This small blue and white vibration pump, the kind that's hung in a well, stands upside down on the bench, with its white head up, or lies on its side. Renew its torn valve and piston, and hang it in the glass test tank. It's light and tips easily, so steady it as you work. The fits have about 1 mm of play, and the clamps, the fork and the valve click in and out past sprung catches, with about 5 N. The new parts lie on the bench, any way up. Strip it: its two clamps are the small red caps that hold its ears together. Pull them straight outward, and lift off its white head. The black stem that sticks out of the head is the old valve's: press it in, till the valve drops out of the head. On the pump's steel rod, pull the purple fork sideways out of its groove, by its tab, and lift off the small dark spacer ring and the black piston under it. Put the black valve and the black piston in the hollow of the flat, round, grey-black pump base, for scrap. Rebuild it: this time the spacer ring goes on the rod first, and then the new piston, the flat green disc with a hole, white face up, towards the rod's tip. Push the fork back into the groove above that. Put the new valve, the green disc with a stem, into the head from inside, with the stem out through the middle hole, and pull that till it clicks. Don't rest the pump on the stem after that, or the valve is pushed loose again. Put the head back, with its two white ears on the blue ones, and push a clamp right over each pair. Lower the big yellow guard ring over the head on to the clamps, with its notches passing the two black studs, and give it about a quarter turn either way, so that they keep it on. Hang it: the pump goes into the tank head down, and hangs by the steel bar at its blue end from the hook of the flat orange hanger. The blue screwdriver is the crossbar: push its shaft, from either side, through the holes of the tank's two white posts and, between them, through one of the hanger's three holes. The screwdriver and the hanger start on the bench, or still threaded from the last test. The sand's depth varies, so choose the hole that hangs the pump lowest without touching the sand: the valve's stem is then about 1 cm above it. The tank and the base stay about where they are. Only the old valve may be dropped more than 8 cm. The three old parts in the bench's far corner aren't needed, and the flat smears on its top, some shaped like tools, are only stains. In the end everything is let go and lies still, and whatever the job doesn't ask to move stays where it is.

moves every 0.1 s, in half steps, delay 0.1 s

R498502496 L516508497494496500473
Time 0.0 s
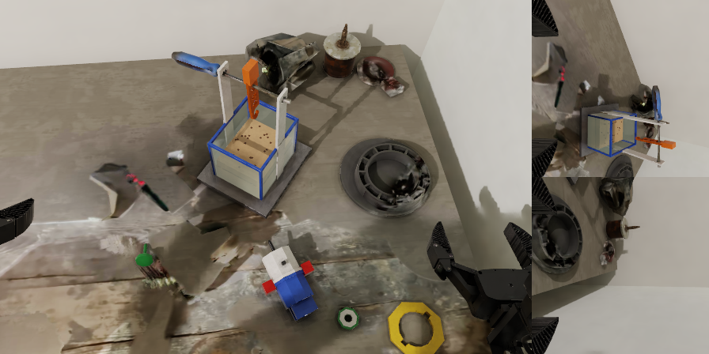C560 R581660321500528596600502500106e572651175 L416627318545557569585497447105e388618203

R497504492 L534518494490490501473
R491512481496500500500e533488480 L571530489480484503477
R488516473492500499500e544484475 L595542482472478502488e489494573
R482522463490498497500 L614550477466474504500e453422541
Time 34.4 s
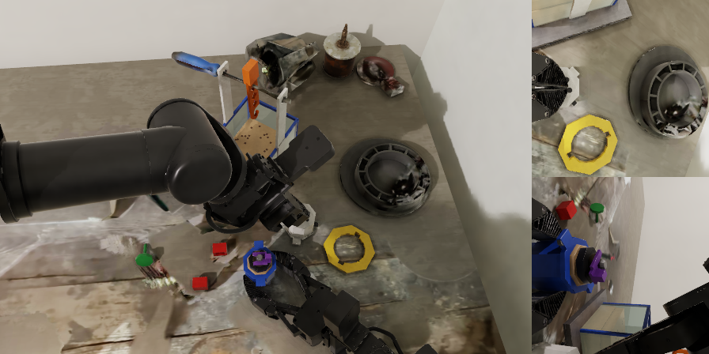C560 R494688309427517566567500574053e587652199 L515681331539588527556501417000e423589285

L498508496
L498508496
L498508496
L496508496
L496508496
L496512496
L496516496
L496516494
L494514494
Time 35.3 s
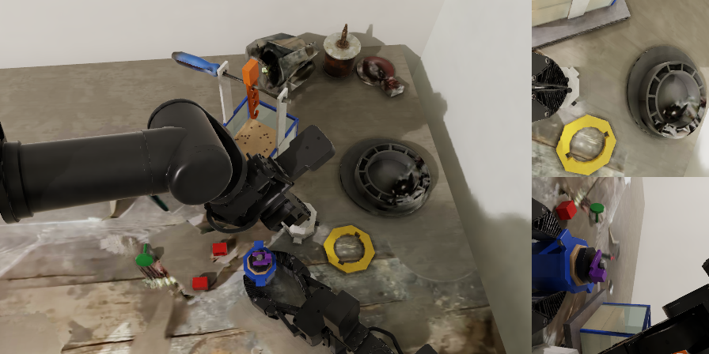C560 R494688309427517566567500574053e587652199 L515681332540587527556501417000e423590285

L495514492
L495514492
L495514492
L495514492
L495514492
L495514492
L494508494
L496500496
L496500496498500502530
L498502498498500500530
L498502500500500500524
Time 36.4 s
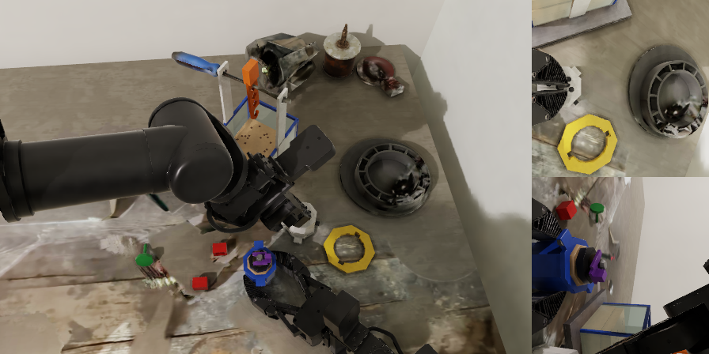C560 R494688309427517566567500574053e587652199 L515681331539588527555500417013e423589285

L498502500500500500509
hold
hold
hold
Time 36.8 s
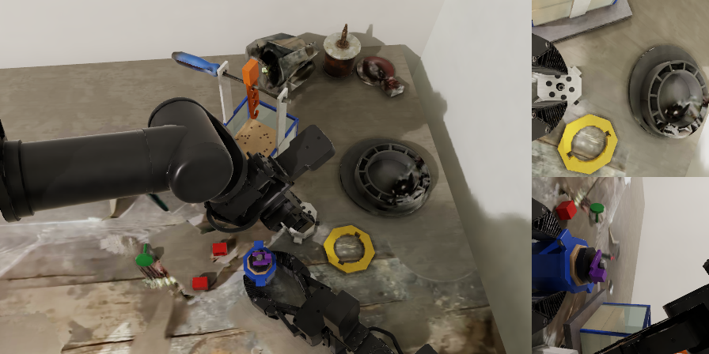C560 R494688309427517566567500574053e587652199 L515681331539588526556500417029e423589285

hold
L498486500
L500472500
L502464502
L502462502
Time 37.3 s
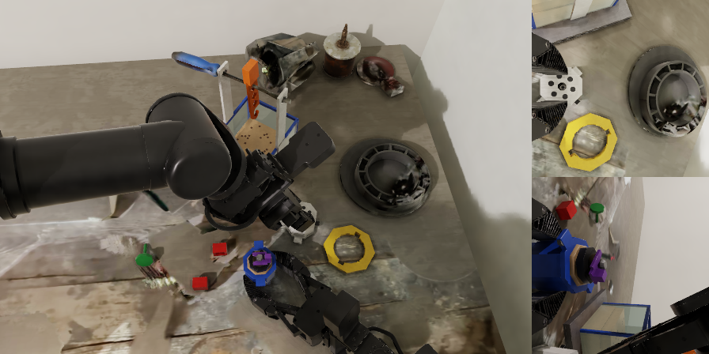C560 R494688309427517566567500574053e587652199 L515678331539588526555500417030e423588285

L500478502
L500490502
hold
hold
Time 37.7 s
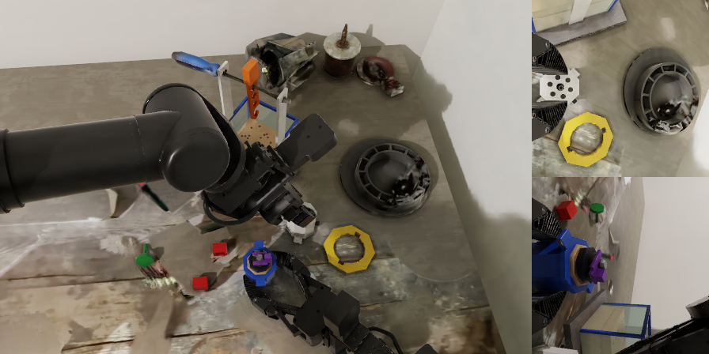C560 R494688309427517566567500574053e587652199 L515674331539588526555500417030e422586285

L491492491
L481488483
L464478470
L453472459
L460476467
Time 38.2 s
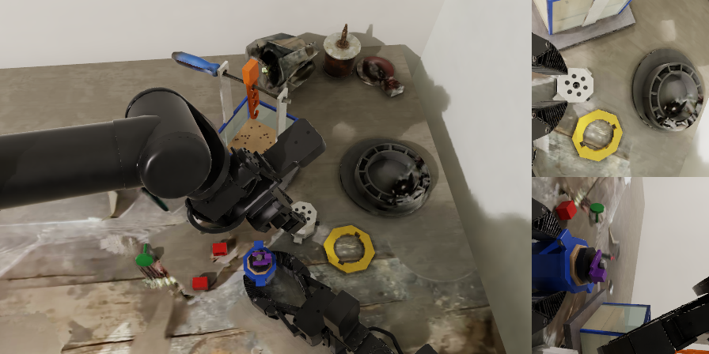C560 R494688309427517566567500574053e587652199 L509672327539588526556500417030e416585282

L474482474
L489488487
L498494498
hold
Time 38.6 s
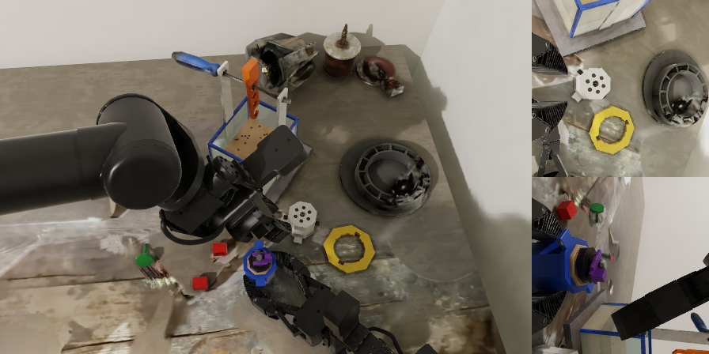C560 R494688309427517566567500574053e587652199 L504669322539588526556500417030e410583279

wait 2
L500486496498506506500
L501474492497514510500
L501456484495526520500
L496448472492534530500
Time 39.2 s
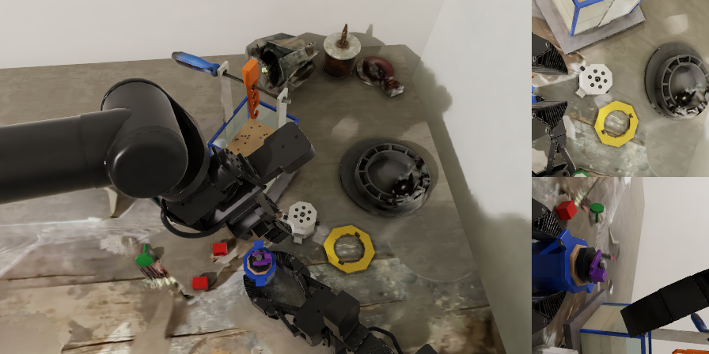C560 R494688309427517566567500574053e587652199 L503666320535591521549501413030e413579281

L498458466492540534500
L497480462492542534500
L495510462492542536500
L492528463492540536500
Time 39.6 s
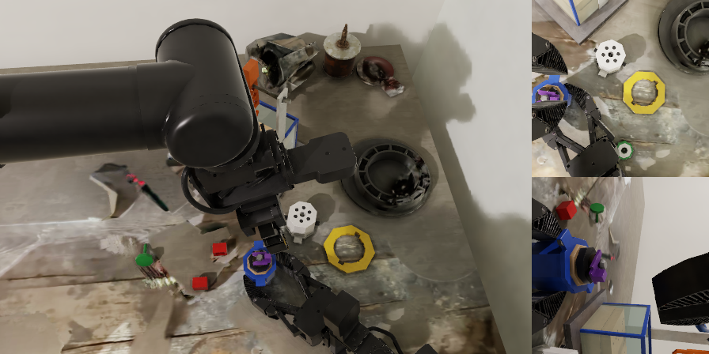C560 R494688309427517566567500574053e587652199 L503660312516598506520502402030e427569286

L494546476494528526500e569476513
L497554490497516516500e550484507
L490550501499506510500
L496540500
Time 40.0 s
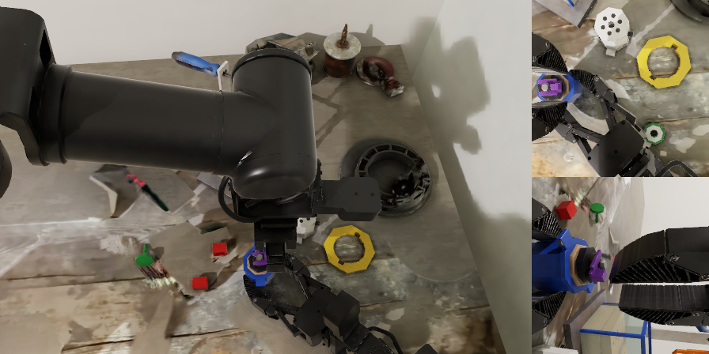C560 R494688309427517566567500574053e587652199 L502668307501600500502500400030e440566289

L496524500
L498510498
hold
hold
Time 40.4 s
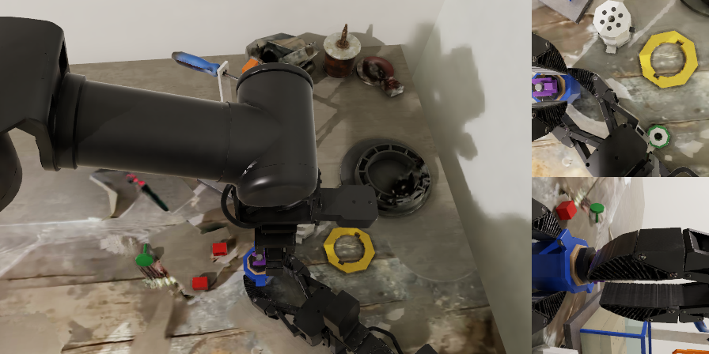C560 R494688309427517566567500574053e587652199 L502672307500600500502500400030e441568290

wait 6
L500500502500494500500
L498500504500488500500
L500500502498492500471
L500498500498496498471
L500498500500498498480
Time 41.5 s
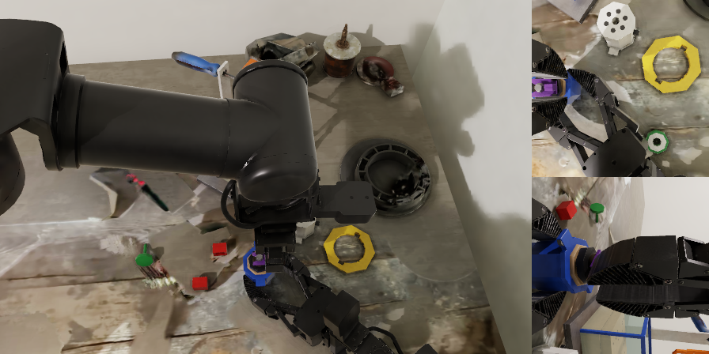C560 R494688309427517566567500574053e587652199 L501673307500600500507500400013e441569290

Le502492498
L502498498500500500494e504490498
L500498498500502502494
L500498498500502500494
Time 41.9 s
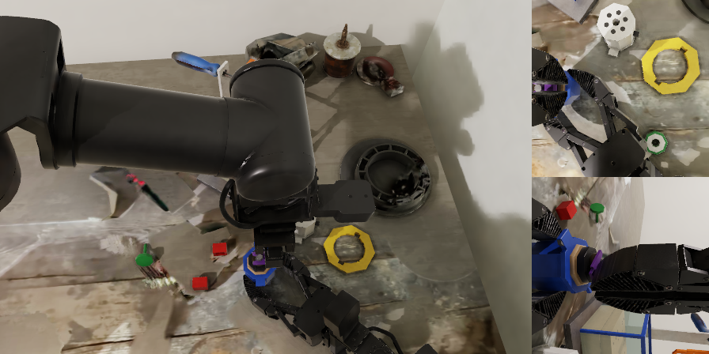C560 R494688309427517566567500574053e587652199 L501673307501600500508500400007e441568290

L512498499
L524498502
L534496500
L536492502
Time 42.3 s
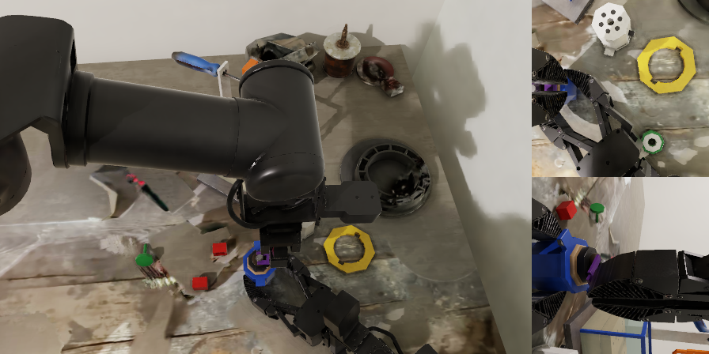C560 R494688309427517566567500574053e587652199 L504673308500600500507500400007e444567290

L516462495
L497436486e495446488
L452442471e447442480
L407462456
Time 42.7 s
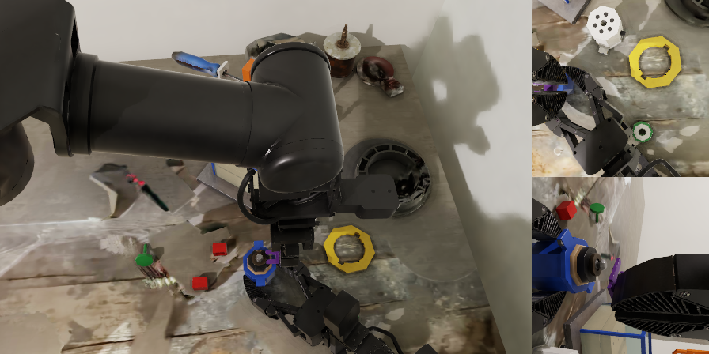C560 R494688309427517566567500574053e587652199 L505665305501600500507500400007e443563289

L388496440
L392518439
L400548439
L409566446e422528471
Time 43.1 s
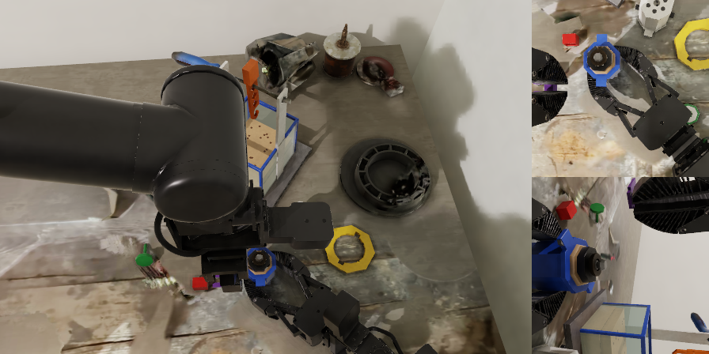C560 R494688309427517566567500574053e587652199 L484665295501600501507501400007e423561283

L425590449e445542480
L437602460
L460590467
L478572474
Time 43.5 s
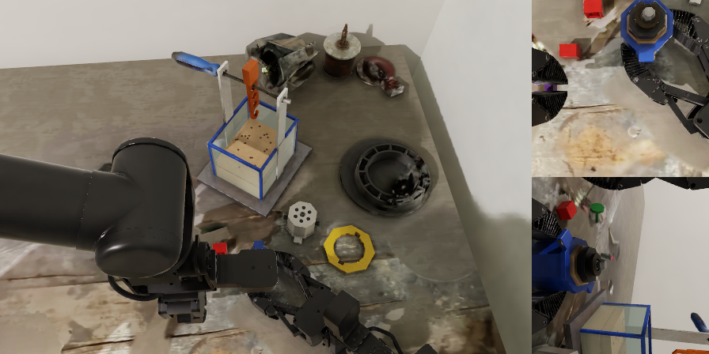C560 R494688309427517566567500574053e587652199 L470683287501600501507501400007e412570279

L491554489
L494544494
L498522498
L498508498
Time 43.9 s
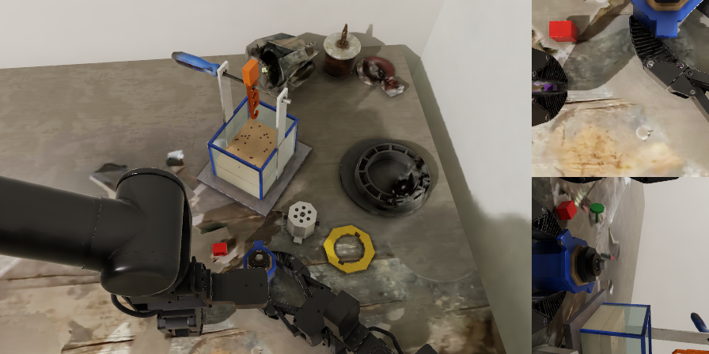C560 R494688309427517566567500574053e587652199 L468694285501600500507500400007e412576280

hold
hold
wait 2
L500500502500500500520
L500500500500500500520
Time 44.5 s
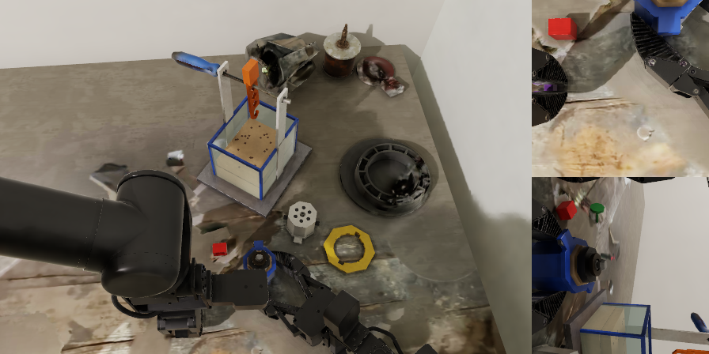C560 R494688309427517566567500574053e587652199 L468694285501600500507500400008e412577280

L500498500500500500517
L500498498500500500507
hold
hold
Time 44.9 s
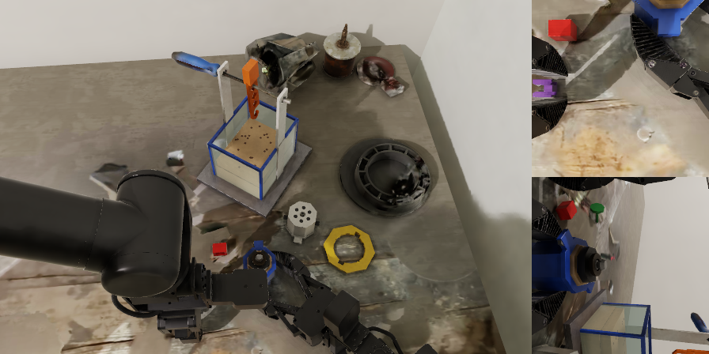C560 R494688309427518566567500574053e587652199 L468694285501600500507500400026e412576280

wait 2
L500480500
L500462502
L511426511500500500528
L519400517500500500528
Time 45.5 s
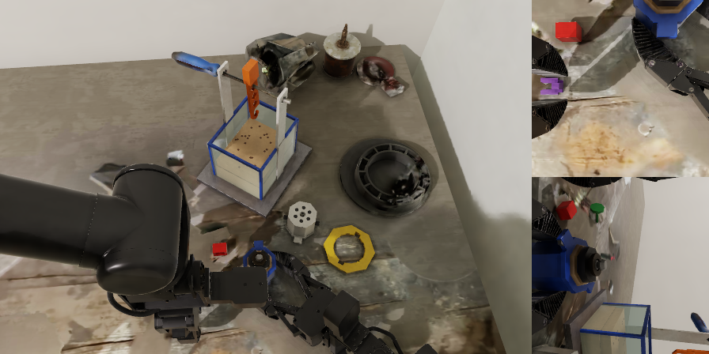C560 R494688309427518566567500574053e587652199 L468689284500600499507499400030e412573279

L542394539504504498521
L555398548504506498508
L574420563504504498500
L585442574504504498500
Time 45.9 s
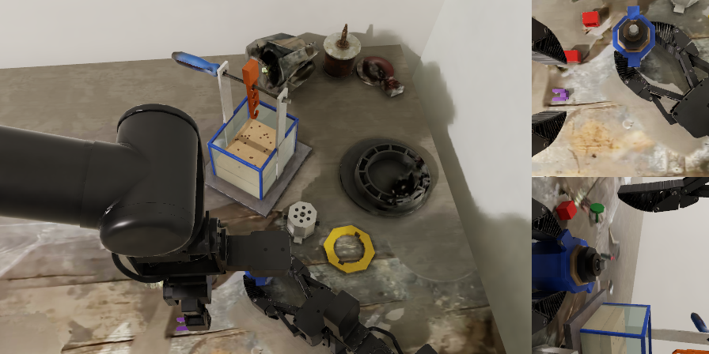C560 R494688309427518566567500574053e587652199 L476669291500600499505499400053e417562280

L589482574502506500500
L591512576502506500500
L561542544
L531558522
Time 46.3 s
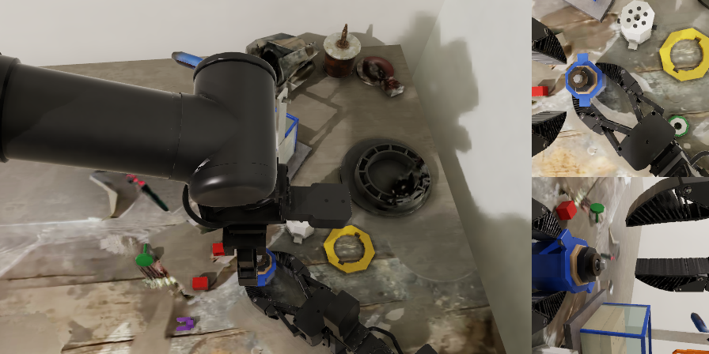C560 R494688309427518566567500574053e587652199 L494667305500600500501500400054e434560286

L508558507
L502548500
L500526500
L500510500
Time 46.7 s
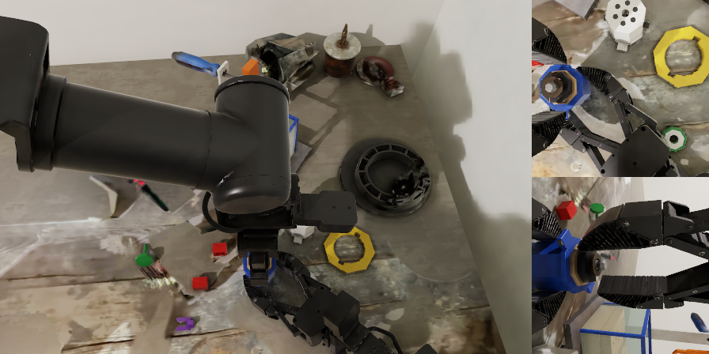C560 R494688309427518566567500574053e587652199 L496676307500600500501500400054e438565289

hold
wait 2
L498500500
L496500500
L498500500500498500460
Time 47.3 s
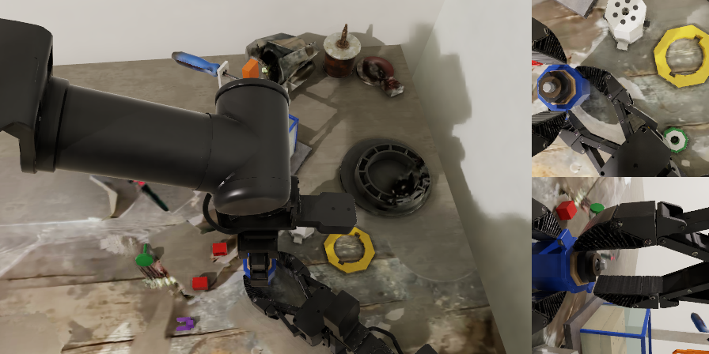C560 R494688309427518566567500574053e587652199 L496677307500600500501500400054e438566289

L498500502500498500460
L498500500500500500460
L498500500500500500466
L498500500500500500466
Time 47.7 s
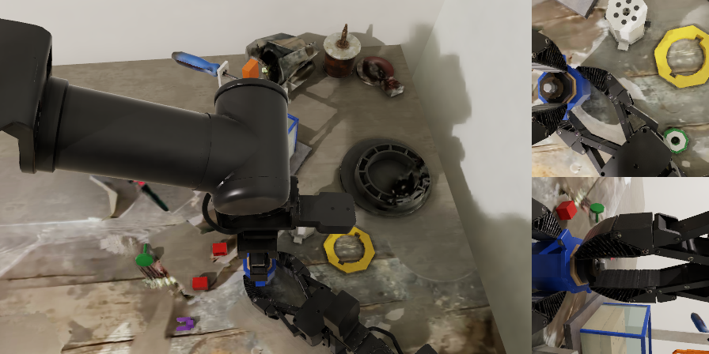C560 R494688309427518566567500574053e587652199 L496677307500600500501500400035e438566289

L498500500500500500466
L498486500
L498470500
L500460500
L500460500
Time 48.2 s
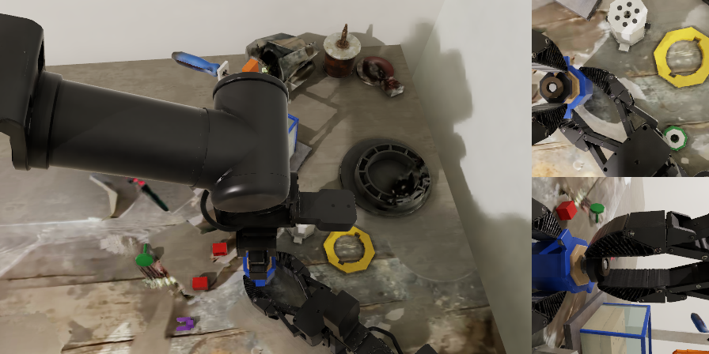C560 R494688309427518566567500574053e587652199 L495674307500600500501500400035e438564288

L500472502
L502486502
L497484492
L493476484
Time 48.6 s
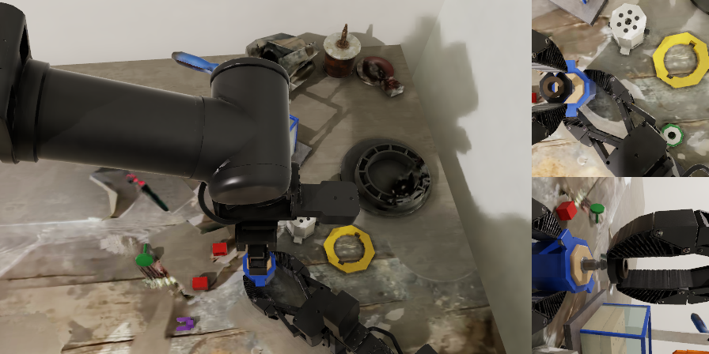C560 R494688309427518566567500574053e587652199 L495669307500600500501500400035e436561287

L477474450
L461478415
L458518403
L460556409
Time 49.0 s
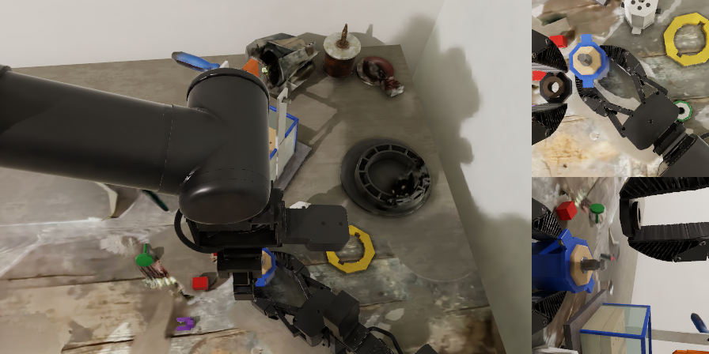C560 R494688309427518566567500574053e587652199 L490666295500600501502501400035e430560285

L465594422
L472612438
L481598459
L486578471
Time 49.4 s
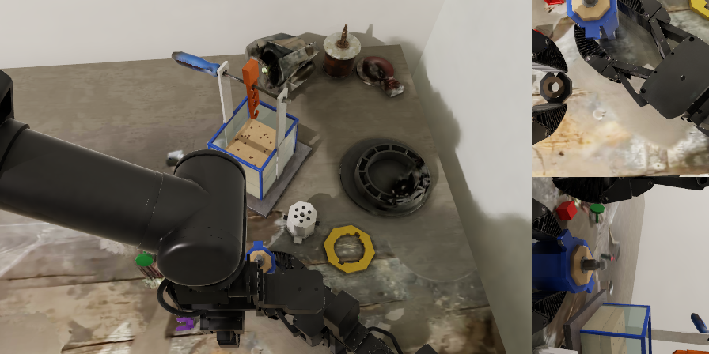C560 R494688309427518566567500574053e587652199 L484684282501600501501501400035e426570286

L497556492
L496544494
L500524498
L498508498
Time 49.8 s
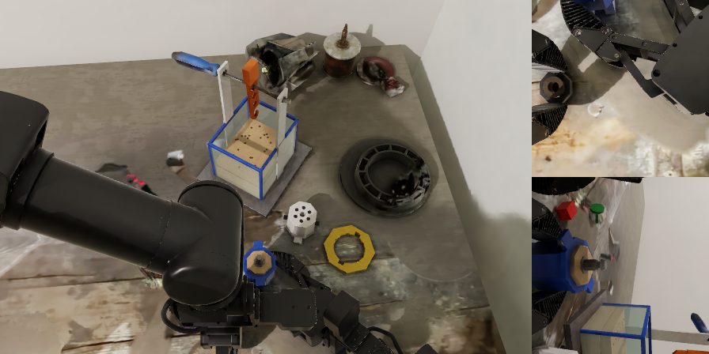C560 R494688309427518566567500574053e587652199 L483695280500600500501500400035e427578287

hold
hold
L500500500500500500514
L500500500500500500512
L500500500500500500510
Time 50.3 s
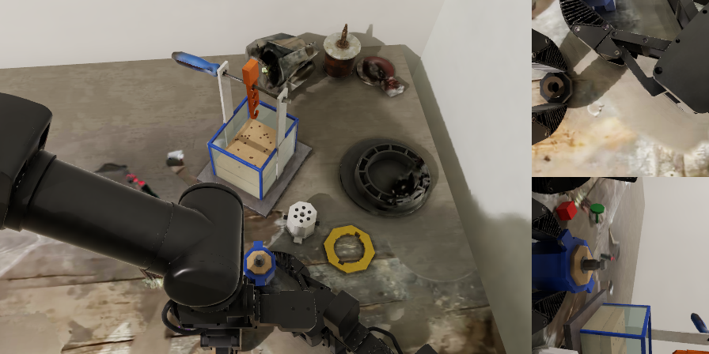C560 R494688309427518566567500574053e587652199 L483696280500600500501500400039e427578287

hold
hold
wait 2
L500492500
L500484500
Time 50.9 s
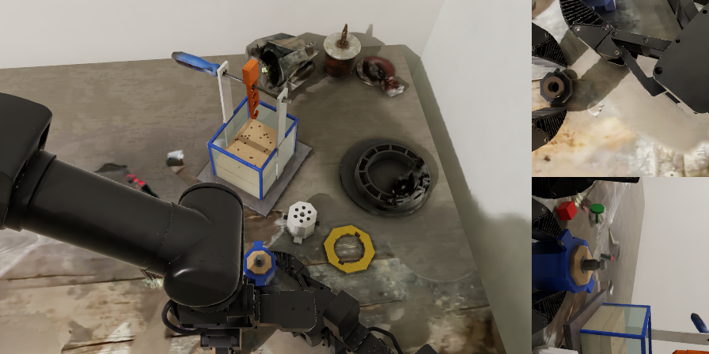C560 R494688309427518566567500574053e587652199 L483695280500600500501500400046e427578287

L500488500
L502494502
hold
hold
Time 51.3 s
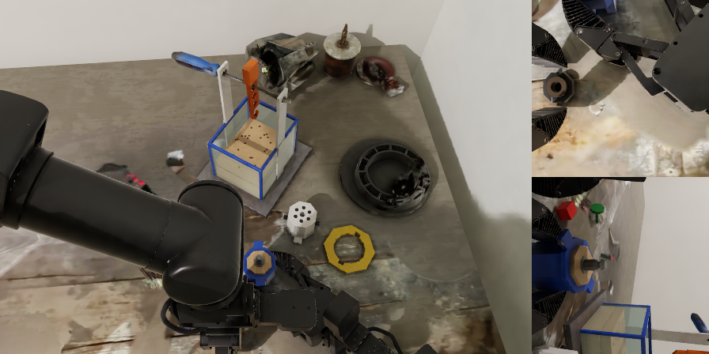C560 R494688309427518566567500574053e587652199 L483694280500600500501500400046e427577287

L500498500500500500460
L500498500500500500460
L500498500500500500465
L500500498500500500479
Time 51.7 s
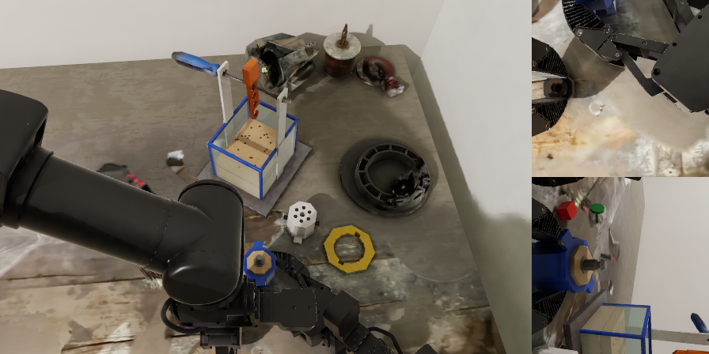C560 R494688309427518566567500574053e587652199 L483694280500600500501500400022e427577287

L500500500500500500479
L500500500500500500479
L500480500
L500458500
L507420514502492498490
L512392525502484498490
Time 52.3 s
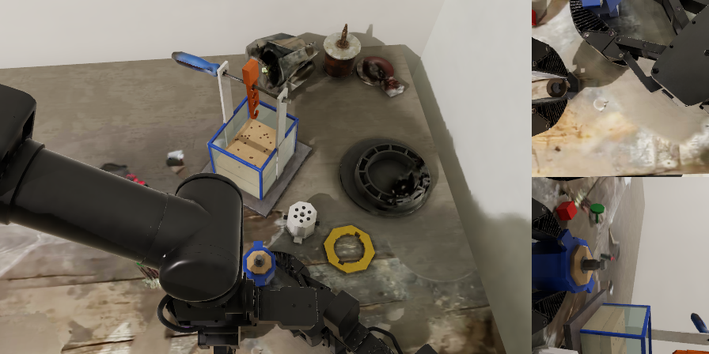C560 R494688309427518566567500574053e587652199 L483687279500600499503499400022e426573286

L523386552504478498490
L528390566504472498490
L538416591504464498490
L547442609504458500490
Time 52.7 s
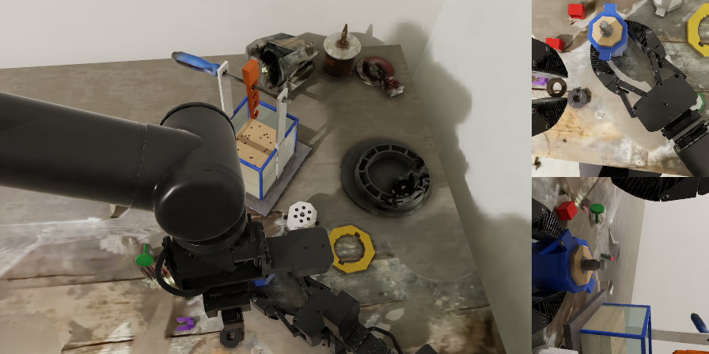C560 R494688309427518566567500574053e587652199 L487666288501600499521499402022e427560284

L541494601502454500490
L532536588502454500490
L513552545500472502490
L501548514500492502490
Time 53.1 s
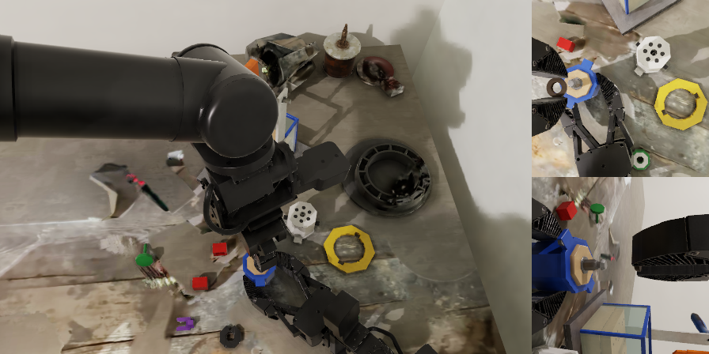C560 R494688309427518566567500574053e587652199 L496665306502600500549500413023e436558286

L498528498
L498512500
L502504502
hold
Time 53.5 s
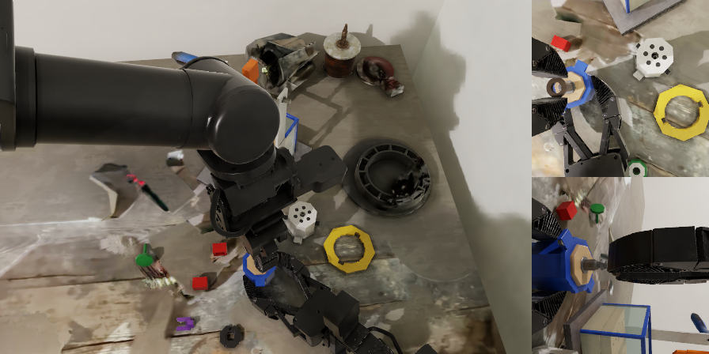C560 R494688309427518566567500574053e587652199 L496670307501600500551499414023e437561288

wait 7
L498504500
L498508500
L498510500
L498506500
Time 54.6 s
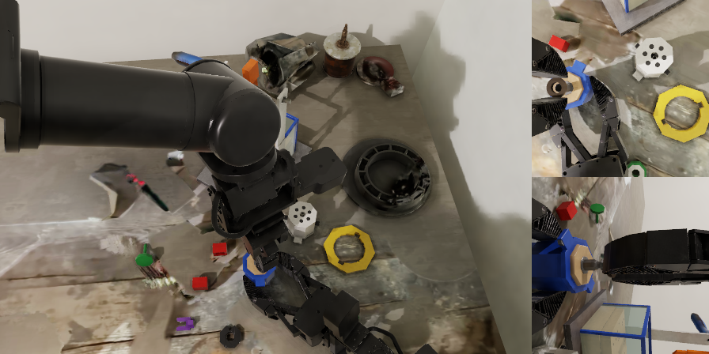C560 R494688309427518566567500574053e587652199 L496671307501600500551500414023e438562288

L498506500
L500510500
L500512498
L498508500
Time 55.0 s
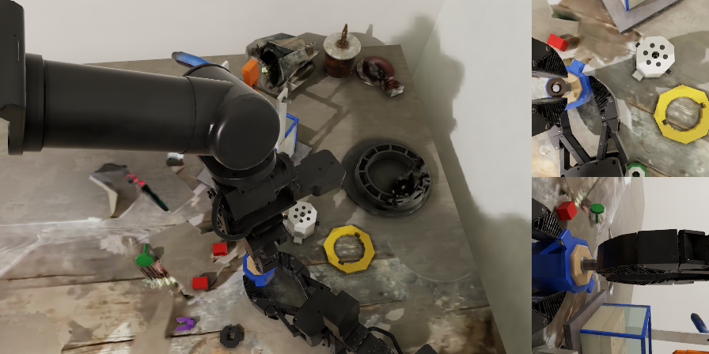C560 R494688309427518566567500574053e587652199 L495673307501600500551499414023e438563288

L498508500
L500510500
L500510500
L500508500
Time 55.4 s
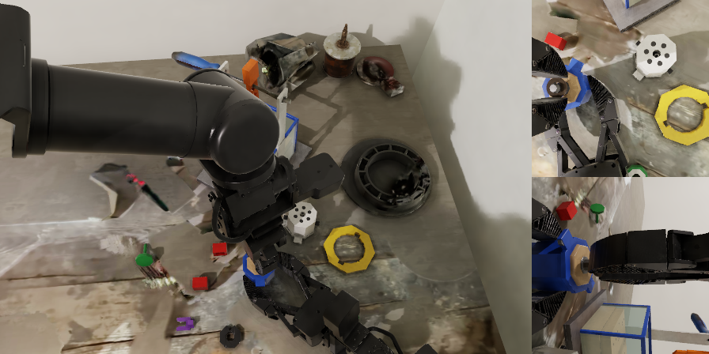C560 R494688309427518566567500574053e587652199 L495675307501600500551500414023e438564288

L500508500
L500510500
L500510498
L500508498
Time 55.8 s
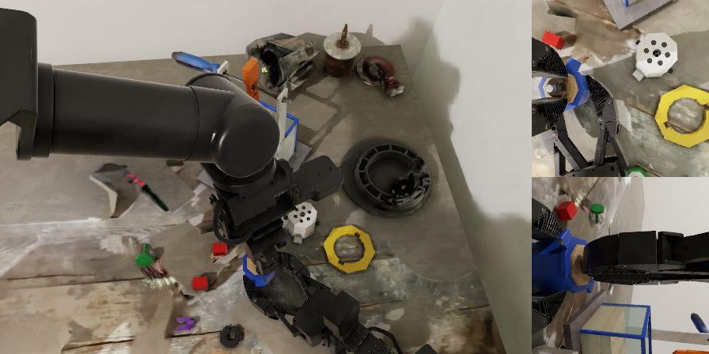C560 R494688309427518566567500574053e587652199 L495676307501600500551499414023e438565289

hold
hold
hold
hold
R502500500500500500524 L498500500500500500517
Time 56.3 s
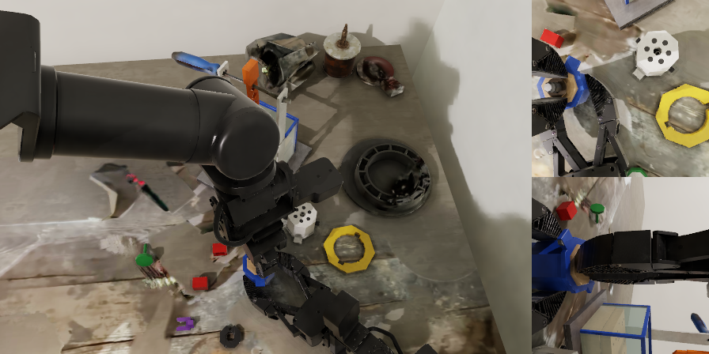C560 R494688309427518566567500574053e587652199 L496677307501600500551499414023e438565289

R502500500500500500524 L498500500500500500517
R502500500500500500521 L500500500500498500514
R500492502502500502509 L500500500500498500506
R500492502
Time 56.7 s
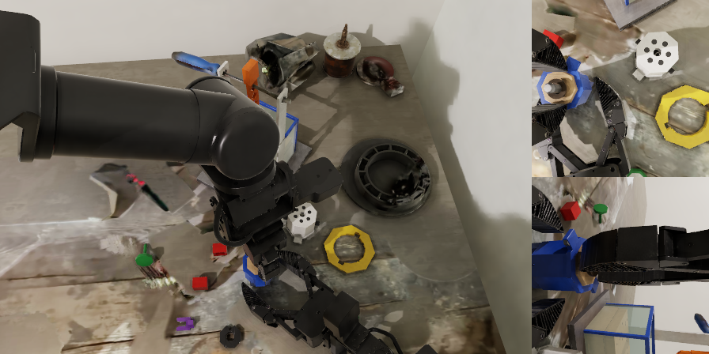C560 R494689309427518566567500574075e587652199 L495677307501600500551500414037e438565289

R500492502
R500492502
R500492502
R515488489 L500484500
R530484476 L500470500
